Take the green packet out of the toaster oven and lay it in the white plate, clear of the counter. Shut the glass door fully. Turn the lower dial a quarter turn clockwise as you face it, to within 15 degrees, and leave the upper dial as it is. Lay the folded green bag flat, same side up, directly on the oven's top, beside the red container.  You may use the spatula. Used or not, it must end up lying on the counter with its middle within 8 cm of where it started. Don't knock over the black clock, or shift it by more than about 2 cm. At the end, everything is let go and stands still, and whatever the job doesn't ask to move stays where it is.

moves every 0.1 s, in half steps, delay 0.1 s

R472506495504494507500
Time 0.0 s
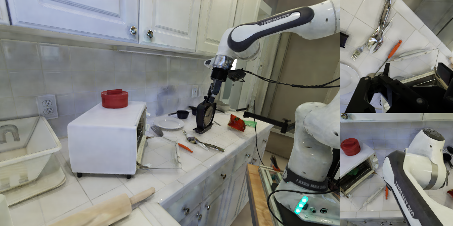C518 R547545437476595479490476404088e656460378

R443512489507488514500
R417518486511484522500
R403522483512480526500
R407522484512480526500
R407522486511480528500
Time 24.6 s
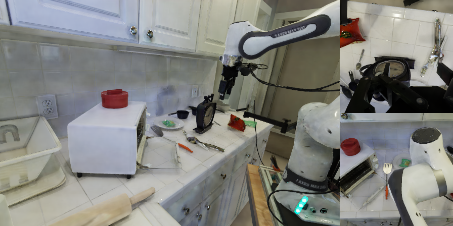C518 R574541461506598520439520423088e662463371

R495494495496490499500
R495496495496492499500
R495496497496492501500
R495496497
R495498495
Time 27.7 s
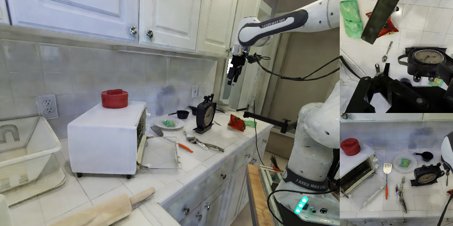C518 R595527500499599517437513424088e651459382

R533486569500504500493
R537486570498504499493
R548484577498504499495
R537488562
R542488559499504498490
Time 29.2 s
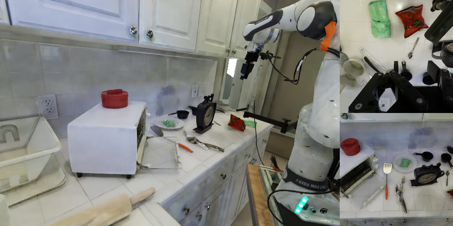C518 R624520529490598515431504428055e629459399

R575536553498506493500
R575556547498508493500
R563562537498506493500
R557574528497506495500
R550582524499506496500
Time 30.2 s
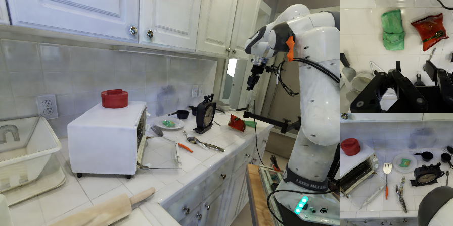C518 R642539537491599512428502431052e617465413

R537580510
R539584508502506499500
R539586510502506501500
R541596509502506501500
R537580508
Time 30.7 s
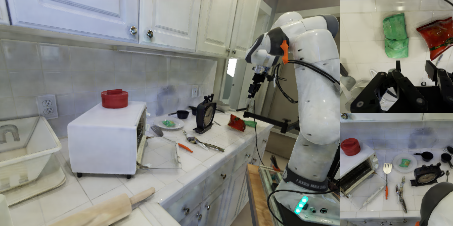C518 R648553538489599512427500432052e616468418

R537578508
R531570508
R529564508
R528560505502504499500
R526552505
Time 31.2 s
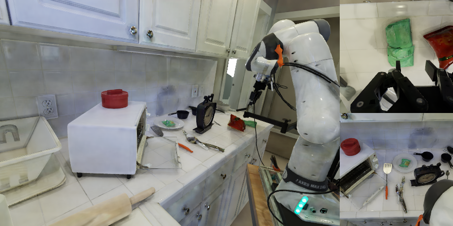C518 R653565538489599511426499432052e615471423

R521538506
R519534505
R517530505
R515530504
R517532505
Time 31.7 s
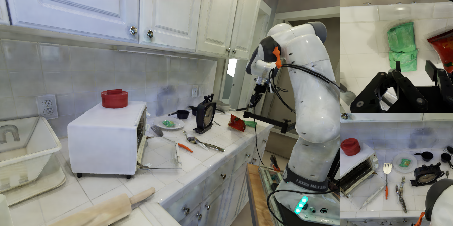C518 R655570538488599511426499433052e615473425

R517534505
R518534503504504499500
R516528502
R514522502
R510516503
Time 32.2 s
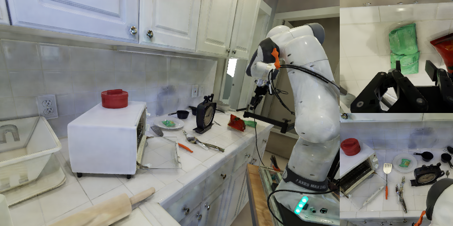C518 R656573539488599512426499433052e615474427

R510514503
R506512500
R504508499
hold
hold
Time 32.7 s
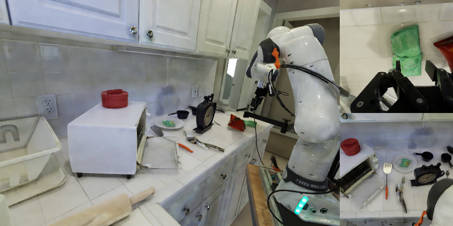C518 R657575539489599513425501434052e616474427

hold
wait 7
R496518501501500504500
R493540502502498509500
R493566504503494511500
R497586505505492512500
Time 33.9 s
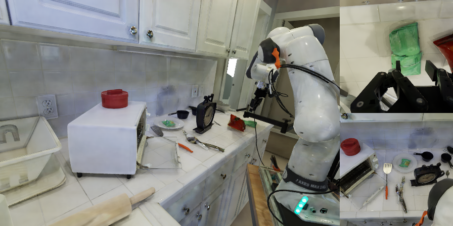C518 R656578539486598514425499434052e616475428

R505572505503494505500
R504572507501496502500
R501566511
R499560510502496501500
R502558509
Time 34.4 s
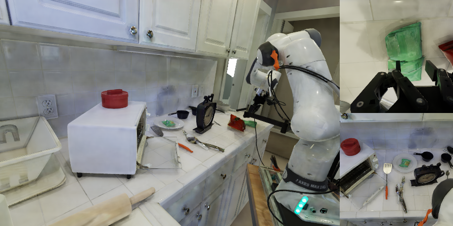C518 R654589540479596516427496432052e618478432

R504552509
R506546508
R506538508
R506534508
R508532508
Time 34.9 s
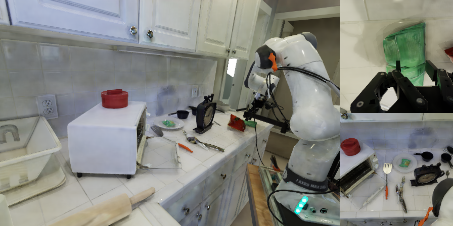C518 R653595541478596517427496432052e617481434

R508532508
R508530508
R508528508
R508528510
R508524510
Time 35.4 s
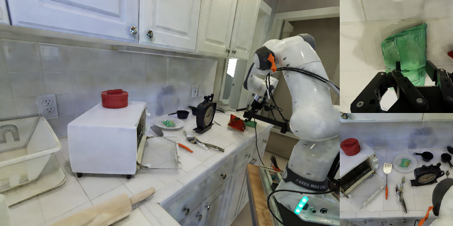C518 R652598541478596517427496432052e617482435

R510520509
R512516509499496496460
R512514509499496496460
R512514509499496498460
R510516509499498498461
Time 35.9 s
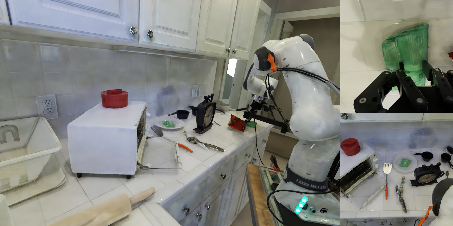C518 R652599541479596517427496432035e617482436

R509514506499498498469
R505512505499498498479
R502510501498498499483
R502510499498500499483
R501510496498500499483
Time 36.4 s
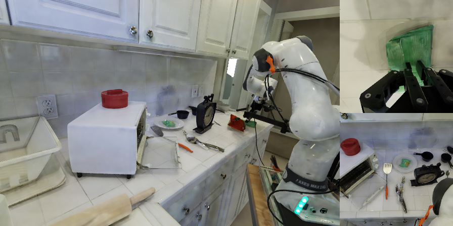C518 R653600543480596517428497431018e617484437

R502508494
R502508494
R502506494
R502504494
R502502494
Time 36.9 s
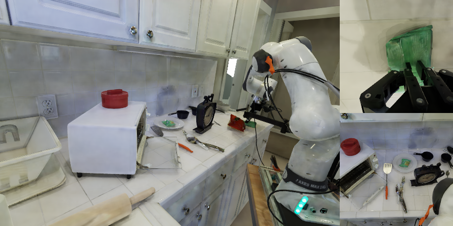C518 R653601543480596517428497431018e617484438

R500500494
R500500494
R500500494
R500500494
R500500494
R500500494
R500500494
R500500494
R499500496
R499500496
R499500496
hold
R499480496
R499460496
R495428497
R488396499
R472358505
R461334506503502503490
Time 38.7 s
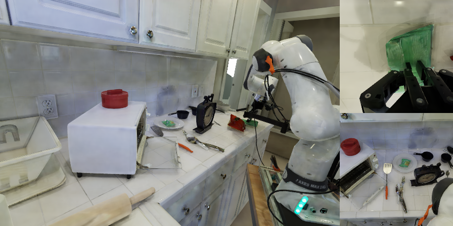C518 R654596541481597514429496430018e616482436

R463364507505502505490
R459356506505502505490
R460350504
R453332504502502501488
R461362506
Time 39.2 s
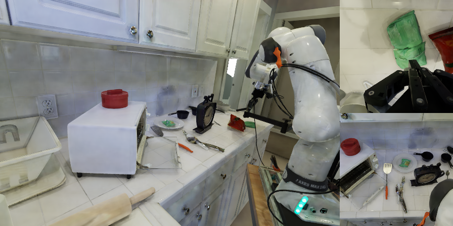C518 R649575540480597514431496428002e618474427

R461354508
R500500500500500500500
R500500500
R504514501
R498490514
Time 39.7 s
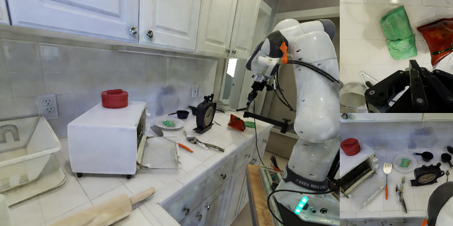C518 R645566538479597511432494427000e619470422

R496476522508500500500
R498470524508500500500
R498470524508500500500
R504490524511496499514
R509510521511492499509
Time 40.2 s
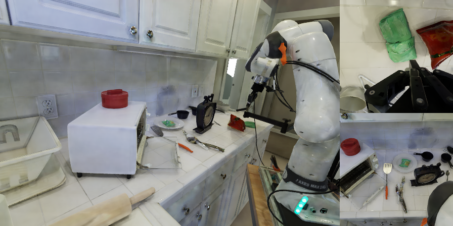C518 R645567538479597511432494427002e618471423

R515542514511486499523
R522568510511482499515
R524586511511480499530
R524594511511480497522
R519594515509482496521
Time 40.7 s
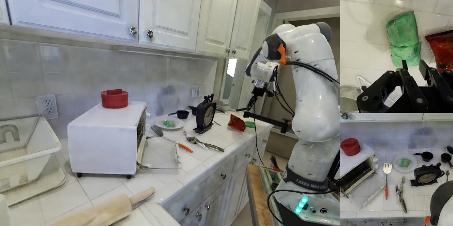C518 R649577539479597513440498420033e619473425

R512584518509486498513
R506560518507490498506
R501548519506494500500
R497536520506498500500
R494532521506500502500
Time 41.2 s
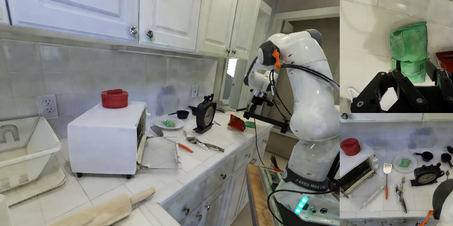C518 R651591539480597513447501415051e618478431

R495524519506500502500
R497520520506500502500
R497518520506502502500
R496516522506502502500
R496516522
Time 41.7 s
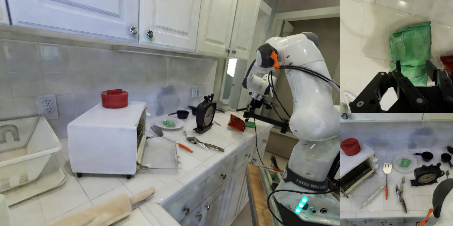C518 R649596539480597513448501415051e618480434

R499512520
R499510520
R500510523
R501506521
R501504521
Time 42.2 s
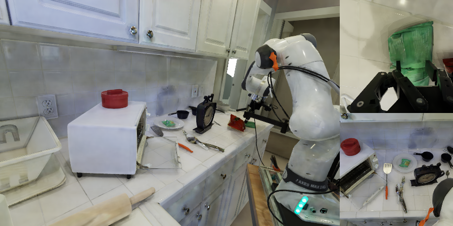C518 R649599539479597513448501415051e618481435

R501500521506502500460
R501498521506502500460
R501498521506502502460
R500498516504500501461
R501500513502500501470
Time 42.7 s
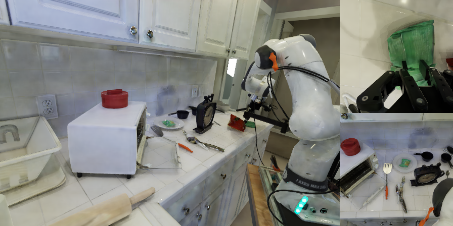C518 R649599541479597515447502415025e618481435

R502500507500500500479
R499502502500500500488
hold
hold
hold
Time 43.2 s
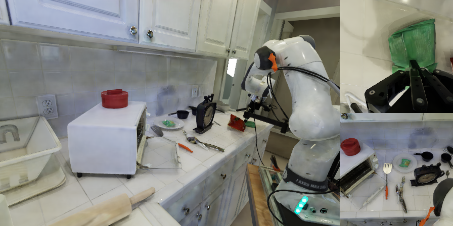C518 R649599542479597516447503415000e618482436

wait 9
R504488501501498502500
R509478504503498505500
R514466508506496510500
R514458508507496512500
R509456504507496514519
R502456501505494514519
R495464497503494513535
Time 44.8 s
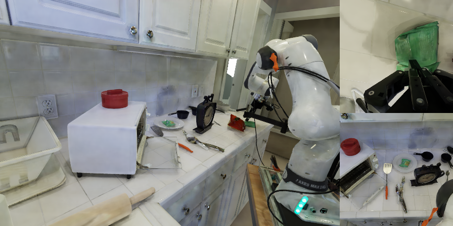C518 R653596544476595519449504414007e620481436

R489470493503496511527
R487478493502496509522
R488482491502498509513
R488484491500498506505
R489484489500498506500
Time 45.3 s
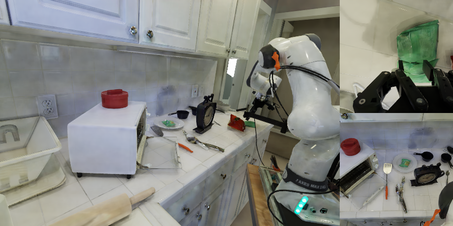C518 R653594544473594520450504414042e622480435

R490484489500498506500
R490484489
R492486490
R494490490
R496496493
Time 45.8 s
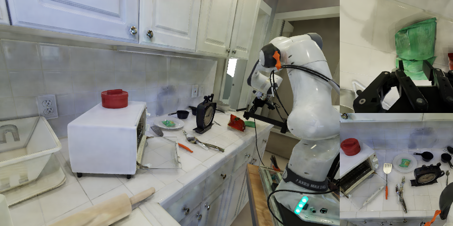C518 R652592543471593520451503413042e623480434

R497500497
hold
hold
R503502503
R503502503
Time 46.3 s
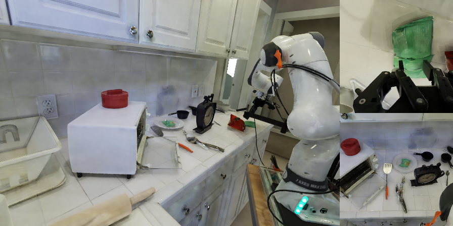C518 R651592542470593520451503413042e623479433

R503502503
R503502503
R503502503
R503502503
R503502503
R507514496493500494500
R509524488486500490500
R510534484483498487509
R512538485479500484509
R511534489481502485507
R509524496485502488500
R507520498489502489500
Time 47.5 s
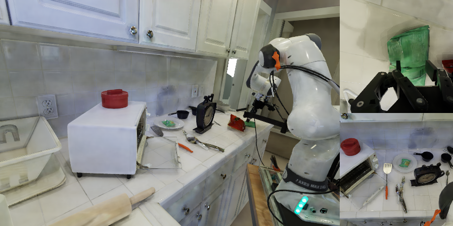C518 R652597540473595514452499412051e622480435

R508518500488502491500
R506520500490504491500
R506516500490504491500
R506516502492504492500
R505516503492504492500
